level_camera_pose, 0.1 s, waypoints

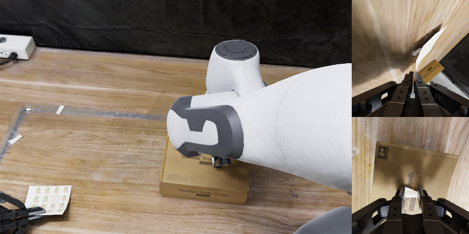R 106 709 459, 1 100 1, 6 1 -100, 21. L -308 767 341, 82 40 40, -5 -66 75, 2. Camera 804, 1 77 63, 100 -1 0
R526677365501600501506501400021 L423692335582540540495434575002

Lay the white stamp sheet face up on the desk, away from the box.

R526678365500600501506501400001 L423693335583540540495435576000
